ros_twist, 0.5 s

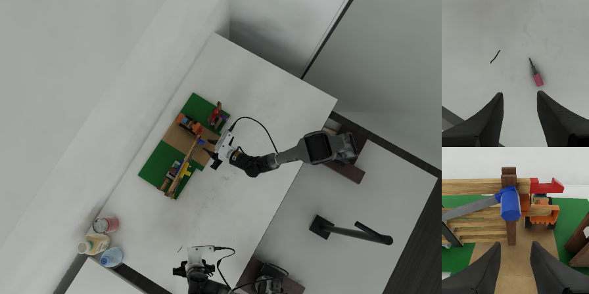R 447 -47 73, 88 1 -48, 0 -100 -1, 30. L 278 357 91, 21 -5 -98, -83 -53 -15, 34. Camera 291 131 1440, 8 -14 -99, -86 -50 0

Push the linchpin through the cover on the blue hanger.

right_twist: {linear: {x: 0.000, y: 0.000, z: 0.001}, angular: {x: 0.00, y: 0.00, z: 0.00}}
right_gripper: {position: 0.030}
left_twist: {linear: {x: -0.019, y: 0.002, z: -0.024}, angular: {x: -0.16, y: 0.03, z: 0.32}}
left_gripper: {position: 0.035}
